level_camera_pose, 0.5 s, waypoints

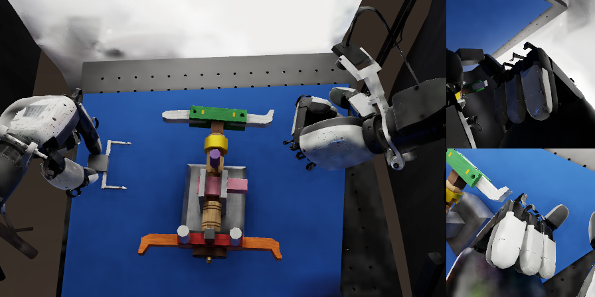R 157 615 393, 17 79 59, 82 -45 36, 24, tips 46 99 66, 49 48 71, 27 75 4, 40 74 -11, 54 71 -26. L -193 614 292, 78 63 3, 3 -9 100, 24, tips 30 -100 71, 28 -52 73, 13 -73 13, 26 -76 -3, 41 -77 -15. Camera 684, 0 89 46, 100 0 0
R539654348517579559582455536024t500500500i500500500m500500500r500500500l500500500 L452654323578563503503491600024t500500500i500500500m500500500r500500500l500500500

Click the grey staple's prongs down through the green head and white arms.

R539654348517579559582455536029t500499500 L463640322552586499544474586000
